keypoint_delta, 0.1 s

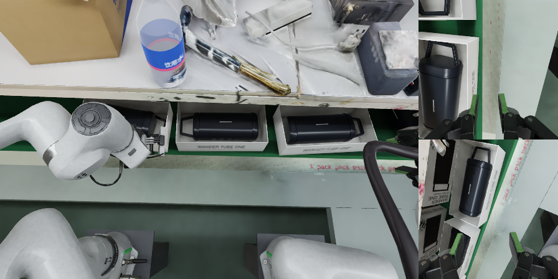R 451 563 183, 1 91 42, 32 40 -86, 68. L -235 753 262, -4 99 16, 3 16 -99, 33. Camera 945, 0 93 37, 100 0 0

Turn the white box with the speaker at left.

R500500500502502496499498504 L504486507496501513506492520
